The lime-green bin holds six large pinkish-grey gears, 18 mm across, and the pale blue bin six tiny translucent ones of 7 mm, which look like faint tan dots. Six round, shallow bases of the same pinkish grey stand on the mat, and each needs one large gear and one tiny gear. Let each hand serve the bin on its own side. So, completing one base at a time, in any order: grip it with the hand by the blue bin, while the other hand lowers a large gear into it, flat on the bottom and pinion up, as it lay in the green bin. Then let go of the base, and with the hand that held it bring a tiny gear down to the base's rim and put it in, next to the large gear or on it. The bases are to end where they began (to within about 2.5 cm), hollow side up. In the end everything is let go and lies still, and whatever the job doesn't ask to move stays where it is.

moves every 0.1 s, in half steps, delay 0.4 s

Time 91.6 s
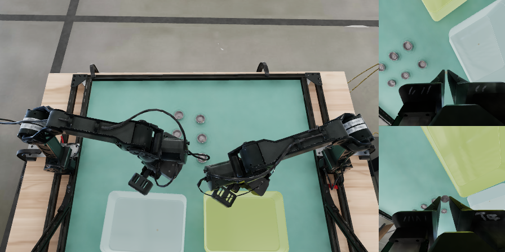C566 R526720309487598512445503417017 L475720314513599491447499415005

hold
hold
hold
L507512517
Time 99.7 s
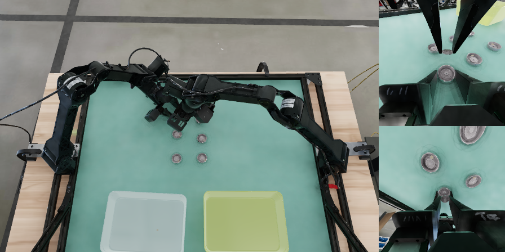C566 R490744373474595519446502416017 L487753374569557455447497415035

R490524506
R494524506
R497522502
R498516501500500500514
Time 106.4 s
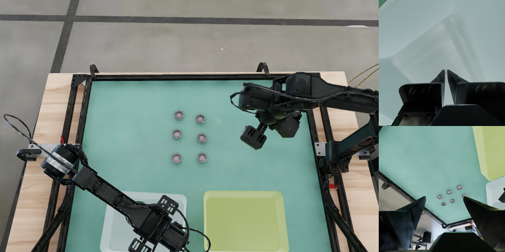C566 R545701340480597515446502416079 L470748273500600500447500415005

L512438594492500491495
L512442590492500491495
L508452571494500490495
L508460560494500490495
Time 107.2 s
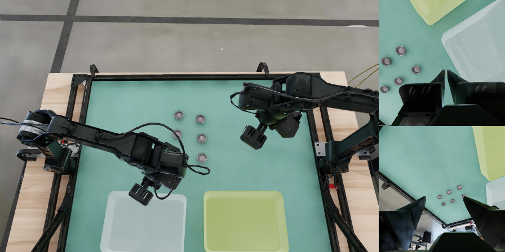C566 R545701340480597515446502416079 L475725306514599491447500415005

hold
hold
L505502509
L520510535
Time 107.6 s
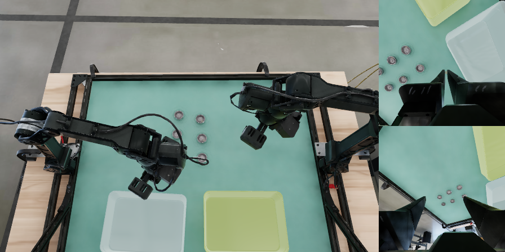C566 R545701340480597515446502416079 L475724307515598490447499415005

L538520571
L547530604
L551538634501502502495
L543546657
L530552671
L511556678
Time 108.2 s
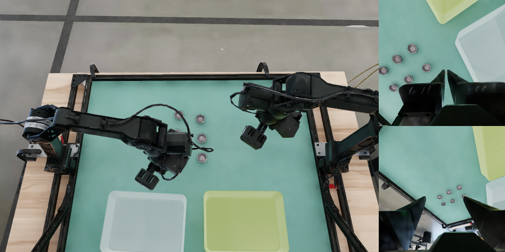C566 R545701340480597515446502416079 L481727320514598490448499415005

L495554666
L485548644499500498495
L481538609
L487524567
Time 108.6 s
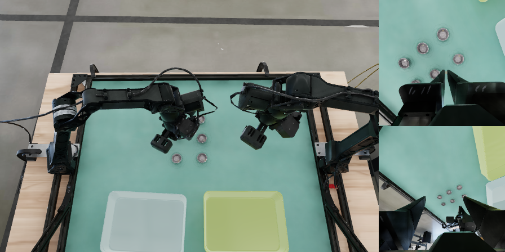C566 R545701340480597515446502416079 L487738353513598489447498415005

L494510526
L502500503
hold
hold
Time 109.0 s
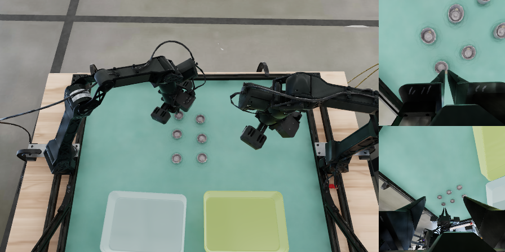C566 R545701340480597515446502416079 L484746376514598488447497415005

hold
hold
L507508496
L512516493
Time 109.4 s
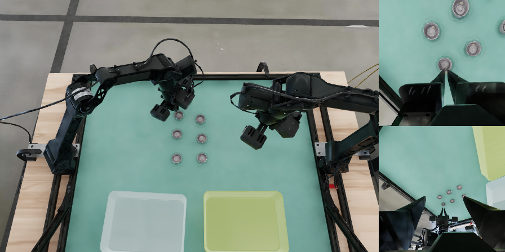C566 R545701340480597515446502416079 L484746376514598488447497415005

L514518492
L512520493
L509522495
L504524495
L501516497500500500514
L500506500500500500505
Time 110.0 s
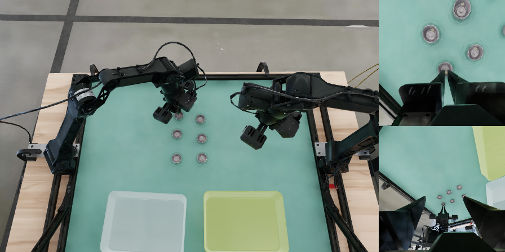C566 R545701340480597515446502416079 L486749375515598488447498415005

L500498500
L502494499
L500486500
L500478500
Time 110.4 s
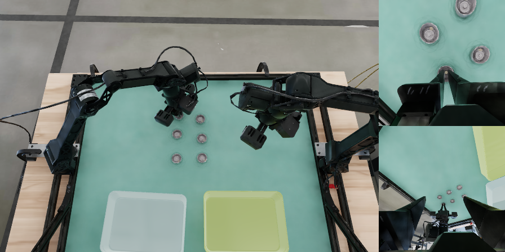C566 R545701340480597515446502416079 L487753374515598488447498415013

L492470507496500493540
L481468511493500488540
L469460518487500482540
L464452522484500477538
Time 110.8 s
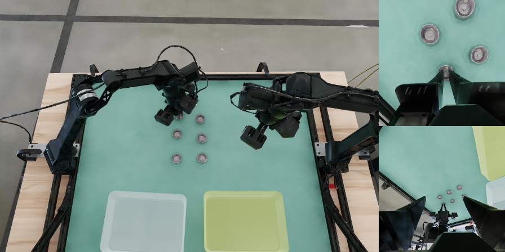C566 R545701340480597515446502416079 L487750374514598488447497415010

L463448523483500475525
L463450523485500474511
L472460516489500481500
L479472512490500487500
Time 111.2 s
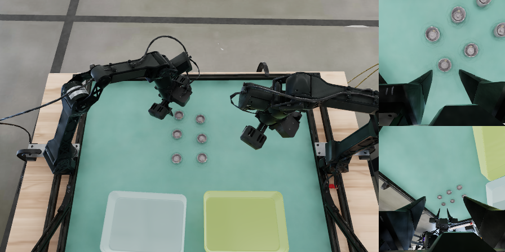C566 R545701340480597515446502416079 L482742378526595480447497415068

L490486503497502495500
L498494501
hold
hold
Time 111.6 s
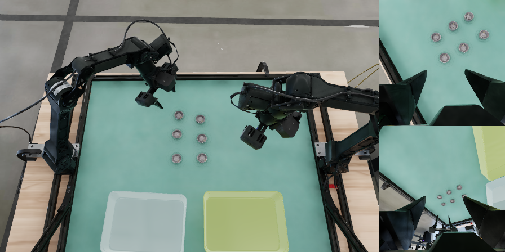C566 R545701340480597515446502416079 L476734381539588473447497415078

hold
hold
hold
hold
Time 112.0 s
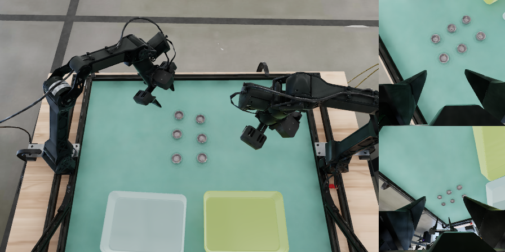C566 R545701340480597515446502416079 L476733382540588472447497415078

hold
hold
hold
hold
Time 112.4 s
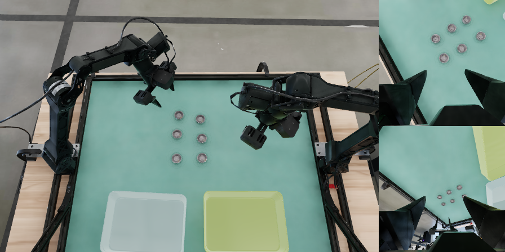C566 R545701340480597515446502416079 L476733382540588472447497415078

hold
hold
hold
hold
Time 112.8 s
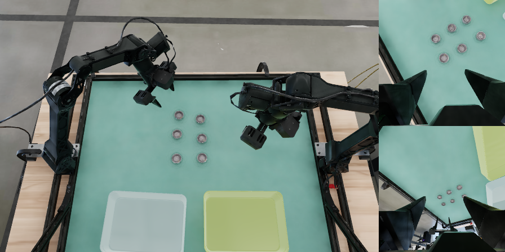C566 R545701340480597515446502416079 L476733382540588472447498415078

done
